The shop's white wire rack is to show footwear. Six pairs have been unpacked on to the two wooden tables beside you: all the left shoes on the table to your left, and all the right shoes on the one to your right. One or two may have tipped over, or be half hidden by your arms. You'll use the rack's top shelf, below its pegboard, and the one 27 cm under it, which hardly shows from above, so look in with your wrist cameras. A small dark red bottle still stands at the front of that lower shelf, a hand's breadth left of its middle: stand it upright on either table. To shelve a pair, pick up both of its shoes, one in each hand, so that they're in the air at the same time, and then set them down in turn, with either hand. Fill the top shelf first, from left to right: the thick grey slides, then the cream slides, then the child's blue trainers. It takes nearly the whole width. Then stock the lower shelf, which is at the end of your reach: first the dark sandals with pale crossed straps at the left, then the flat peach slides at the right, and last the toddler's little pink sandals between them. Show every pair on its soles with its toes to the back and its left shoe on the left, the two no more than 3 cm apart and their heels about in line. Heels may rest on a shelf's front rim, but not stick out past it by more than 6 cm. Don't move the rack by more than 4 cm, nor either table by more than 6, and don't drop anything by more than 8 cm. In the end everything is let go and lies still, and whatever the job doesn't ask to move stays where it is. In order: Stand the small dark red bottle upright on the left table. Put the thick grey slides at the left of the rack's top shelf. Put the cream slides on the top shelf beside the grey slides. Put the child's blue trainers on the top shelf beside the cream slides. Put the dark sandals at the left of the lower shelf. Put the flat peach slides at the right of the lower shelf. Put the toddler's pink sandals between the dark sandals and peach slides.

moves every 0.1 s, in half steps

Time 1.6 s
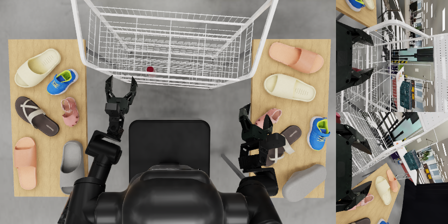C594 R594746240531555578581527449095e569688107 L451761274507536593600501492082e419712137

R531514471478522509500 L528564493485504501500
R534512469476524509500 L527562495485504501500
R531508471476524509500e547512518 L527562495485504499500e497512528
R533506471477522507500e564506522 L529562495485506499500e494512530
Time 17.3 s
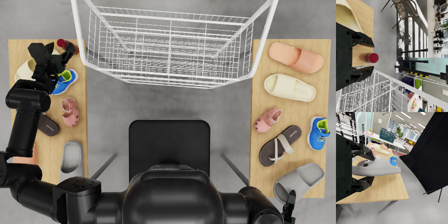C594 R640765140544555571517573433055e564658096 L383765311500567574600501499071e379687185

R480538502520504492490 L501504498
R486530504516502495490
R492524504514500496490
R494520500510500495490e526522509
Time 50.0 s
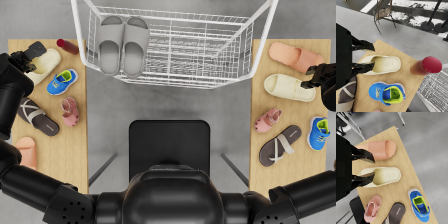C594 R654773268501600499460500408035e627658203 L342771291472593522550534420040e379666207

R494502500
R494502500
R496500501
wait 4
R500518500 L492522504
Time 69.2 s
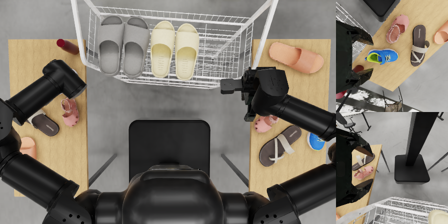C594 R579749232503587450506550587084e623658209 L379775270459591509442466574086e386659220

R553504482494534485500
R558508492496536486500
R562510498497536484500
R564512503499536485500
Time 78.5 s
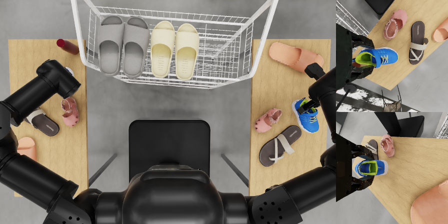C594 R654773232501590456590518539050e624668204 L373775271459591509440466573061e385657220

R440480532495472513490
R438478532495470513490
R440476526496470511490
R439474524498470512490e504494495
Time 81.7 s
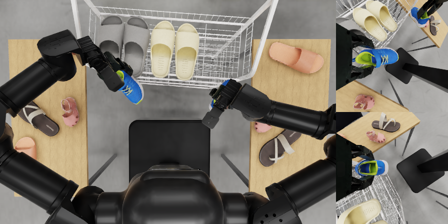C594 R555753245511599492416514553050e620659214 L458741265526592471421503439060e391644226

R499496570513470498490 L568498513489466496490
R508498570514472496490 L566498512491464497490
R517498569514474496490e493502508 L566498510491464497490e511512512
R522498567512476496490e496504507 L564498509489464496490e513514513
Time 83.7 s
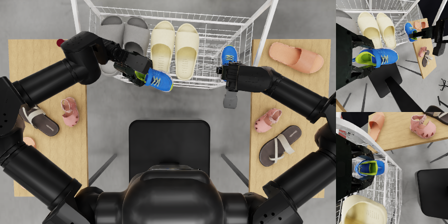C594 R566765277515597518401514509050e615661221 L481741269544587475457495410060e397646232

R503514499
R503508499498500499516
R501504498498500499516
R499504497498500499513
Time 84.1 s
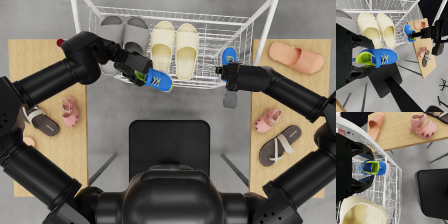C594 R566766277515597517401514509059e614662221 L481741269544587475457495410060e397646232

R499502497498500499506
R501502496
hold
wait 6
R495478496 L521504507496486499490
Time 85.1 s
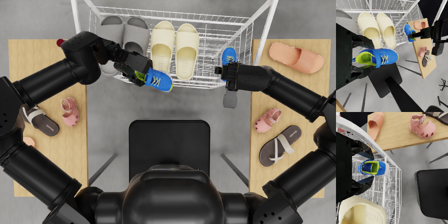C594 R566766277516597517401514509065e614662221 L481741269544587475457495410060e397646232

R492454491 L539506515492474497490
R484436490502494501500 L557508513491470497490
R480434489503490499500 L562508515491468497490
R472454471496480499500 L564508511489468496490
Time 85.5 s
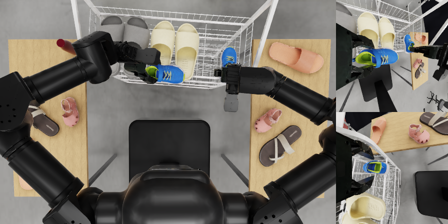C594 R563755273516597516401516503065e616658220 L493743273552583481482489402060e402649236

R467476453492472499500 L563508513489466494490
R480494440489474501500 L564506511491466495490e523532514
R493504434485476499500 L564504509491466497490
R515514438485480499500e513512481 L567500508491466495490
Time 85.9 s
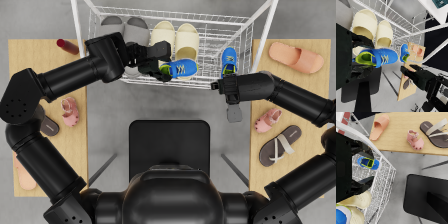C594 R561755261514598510403516483065e617657219 L506744276559580491509482402060e407654239

R526518441485482499500e517514476 L566500510493466496490
R536520445485486499495 L563502509493466496490
R538518452488486498495 L563500507493466496490
R546520452488488498495 L559502507493466496490
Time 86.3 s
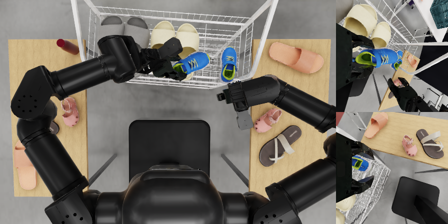C594 R568759249515599502406515471061e620658214 L518744279562578503535476409060e412660241

R548520453486488497500 L561500506493466496490e528544505
R552520454487490495500 L558502505492466497490e528546503
R553520457486490497500 L557500500491466497490
R553518457486490497500 L552500503492466499490
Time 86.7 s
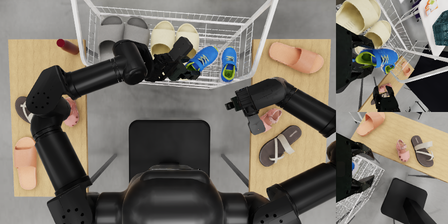C594 R578763240517598493409513461059e623659210 L529745280560578515557471423060e418668242

R554516459489492496500 L547502504491466501490
R553514457486492497500 L544502500489466502490
R555514456486492497500 L542504502488466504490
R554512459487492495500 L540502501488466504490
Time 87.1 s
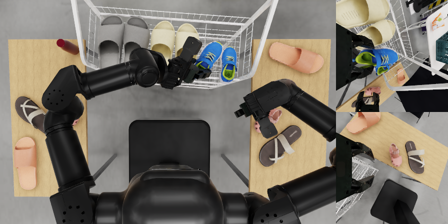C594 R589766231520597485412511453059e625659206 L537746281552582524576468444060e426673242

R553512455487492495500 L536500500488468504490e543534498
R555510457487492495500e509510480 L531502496485468506490
R555508456485492495500 L531504496483468507490
R552508459486494497500 L528508493480470508490
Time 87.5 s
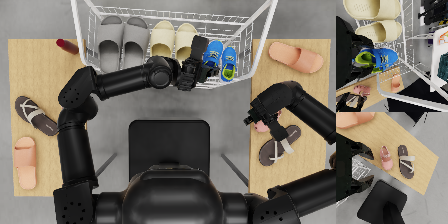C594 R600768222525594476416508446059e626660203 L543747280541588525589467468060e435679242

R553506457487494495500 L526510492480470508490
R555502457487494495500 L525522489478472507490
R553502457487494495500 L524530487477474507490
R553502457487494495500 L514546496487484506490
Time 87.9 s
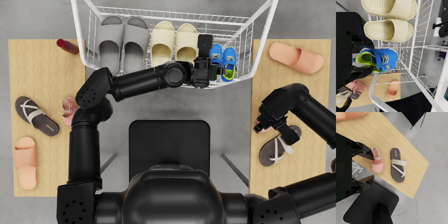C594 R612769213529590469420505441059e628661200 L547752278532593518595469491060e445683241

R552502454487494495500 L511556506497494501490
R553498455487494495500 L504560506
R552498454487496495500 L502552505
R543498460489496496500e506488487 L503538503
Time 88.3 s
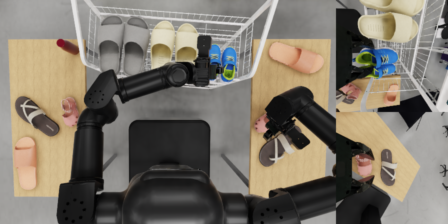C594 R623769203534586461422502437059e629661197 L547763280531593518595470493060e449685240

R537496466492498497500e506486487 L504526501
R530496474494498498500 L504518501
R516498484 L504510499
R511498487498498499500 L504504499500500500514
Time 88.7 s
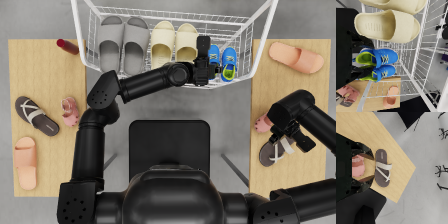C594 R628768199536584458423501436059e630659195 L547766280531593518595470493060e450686239

R516498484496500499500 L505500498500500500506
R516498484 L505500498
R514498490 L503500497
R510498489498500499500 L503500497
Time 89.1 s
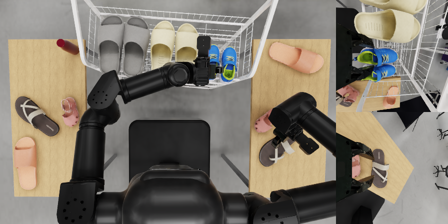C594 R632768196536582456423500436059e630658193 L548766280531593518595470493066e451686239

R508498490 L503500497
R509498492498498499500
R509498492
R506498496
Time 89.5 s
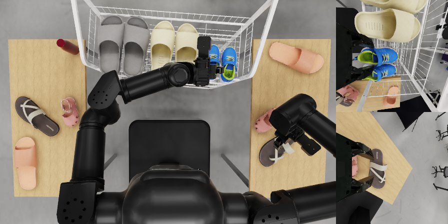C594 R634768194537582456424500435059e631657193 L548766280531593518595470493066e451686239

Re499492504
Re498494506
hold
R497500503
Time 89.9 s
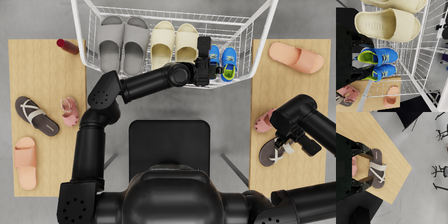C594 R634767194537581456424500436059e631656193 L548766280531593518595470493066e451686239

R497500503
hold
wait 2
L493478496
L486454493
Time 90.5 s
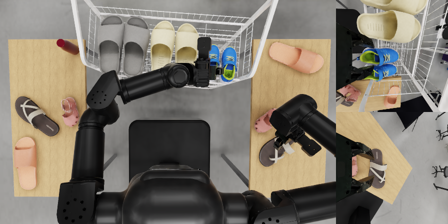C594 R633767194537582456424500435059e631656193 L548765279530594518595470493066e450686239

L479438495498502499500
L475436492496504499500
L460454488498508499500
L444474485501510498500
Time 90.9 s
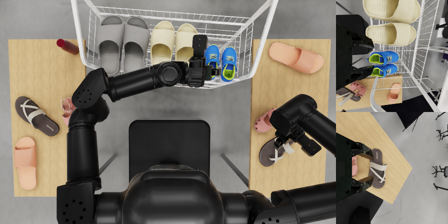C594 R633767194537582456424500435059e631656193 L542754277531594515595470491066e442683241

L434488482503508499494
L438492479504508499494
L439498473504508499492
L437500474504508499495e431514474
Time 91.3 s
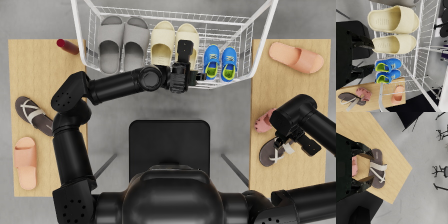C594 R633767194537582456424500435059e631656193 L526753272532593516594470484059e425683238

L435502474506508500494e432514470
L436502476507508498500
L439502475505508498494
L436504476504508499500
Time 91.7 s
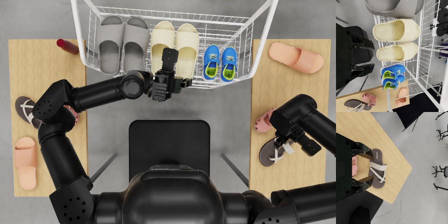C594 R633767194537582456424500435059e631656193 L513753267534592519593471477052e411684232

L436504476506510500495
L436506476506510500500
L437506474504510499495
L435506474504512501500
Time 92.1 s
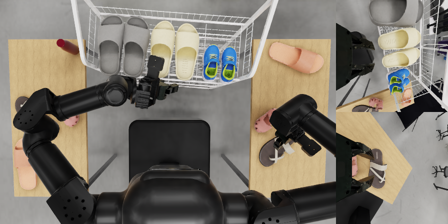C594 R633767194537582456424500435059e631656193 L500755262535592520591472469047e399681225

L434506475504512501495e447492457
L436506476504512501500e450492453
L436506476504512501495
L436506478504512501500
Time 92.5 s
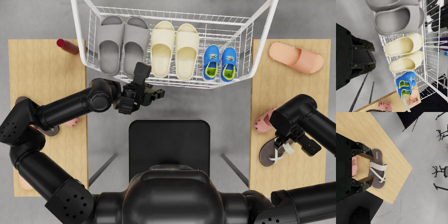C594 R633767194537582456424500435059e631656193 L488756258536591520588474461043e390679217

L434506477504514501495
L434506477504514501500
L436504478503516503495
L436506476501516503500
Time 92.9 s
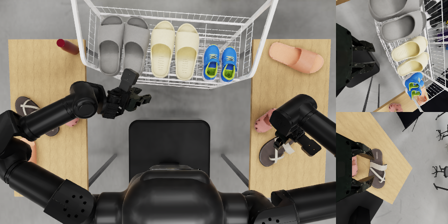C594 R633767194537582456424500435059e631656193 L473758252537591517583476449037e381672208

L435504480503516503495
L433504479502516505500
L436504478501518504500
L433504479500518506500
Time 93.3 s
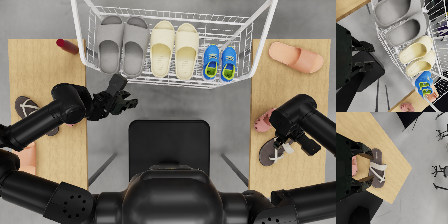C594 R633767194537582456424500435059e631656193 L460759247536592513576479438033e376666200

L433504479500520506500
L435504480500520506500
L433504479499520508500
L434506477499522508500
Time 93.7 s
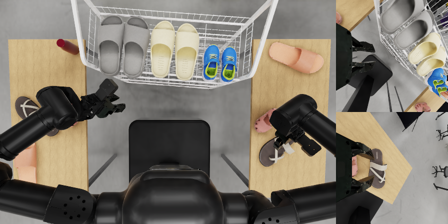C594 R633767194537582456424500435059e631656193 L446761243533594508565483426033e373662194

L434506475499522510500
L435506474496522511500
L436504476496524511500
L434504477496524511500
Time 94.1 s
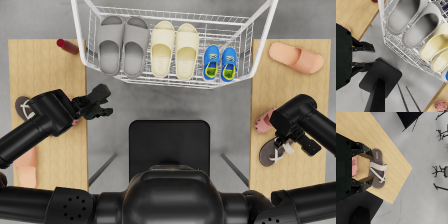C594 R633767194537582456424500435059e631656193 L433762239526596501552486416033e371658189

L434506475494524513500
L434506475493526514500
L434506475495526515500
L435508474495526515500
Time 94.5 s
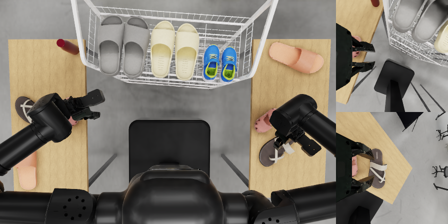C594 R633767194537582456424500435059e631656193 L419764235515599493535488407033e370657185

L436508472492526516500
L436508472492526516500
L435508474494528519500
L433510473493528521500
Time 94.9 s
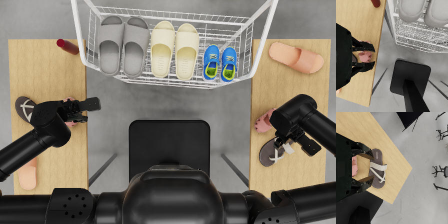C594 R633767194537582456424500435059e631656193 L405765230499599488516488402033e369656181

L435510474491526520500
L433510475490526522500
L430510476492526523500
L431510474492526523500
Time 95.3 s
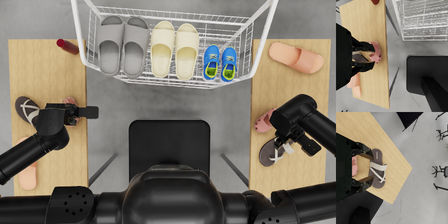C594 R633767194537582456424500435059e631656193 L392767226480597486497485401033e369656179

L428510475492526525500
L430510476493528525500
L428510475493526525500
L429510474491524526500
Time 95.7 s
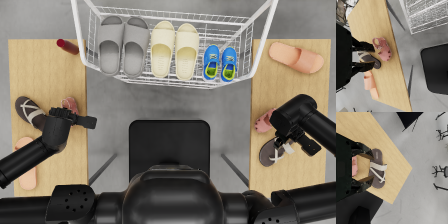C594 R633767194537582456424500435059e631656193 L378769223459590489479478405033e369656178

L428510475493526527500
L432514477493526525500
L430514476493524527500
L427512477495526528500
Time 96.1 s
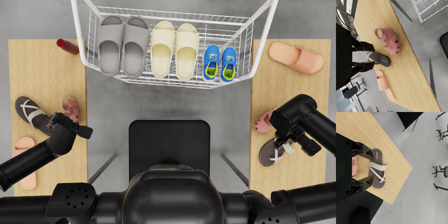C594 R633767194537582456424500435059e631656193 L364771220440580496465470411033e369657177

L436512478494524523500
L444510479495518520500
L456508487499514516500
L474504489499506510500
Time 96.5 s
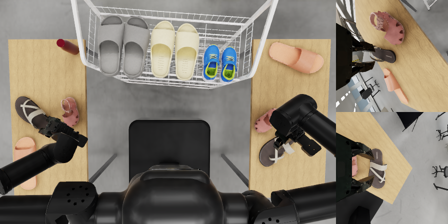C594 R633767194537582456424500435059e631656193 L354773216430572503458463417033e369659177

L477504492497506508500
L473502497499508508500
L475504492499506510500
L480502495499504508500
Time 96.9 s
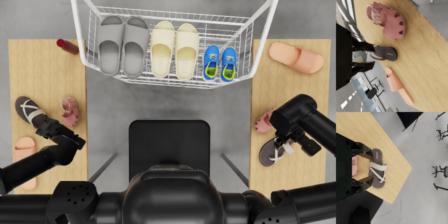C594 R633767194537582456424500435059e631656193 L350774216427568507456460420033e369660177

L483502494500504506500
L480502495500506506500
L481504494498506506500
L482502496498504506500
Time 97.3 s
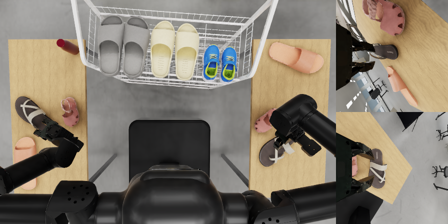C594 R633767194537582456424500435059e631656193 L348775215425565509454458421033e369661177

L488500498
L494498500
L496498499
L496498501
L496498501
L496498501
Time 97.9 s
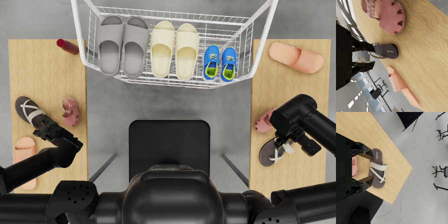C594 R633767194537582456424500435059e631656193 L347775215424565510454457422033e369661177

L496498499
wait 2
R507516492 L480510504
R516530484 L461520508
R520538473 L452528511
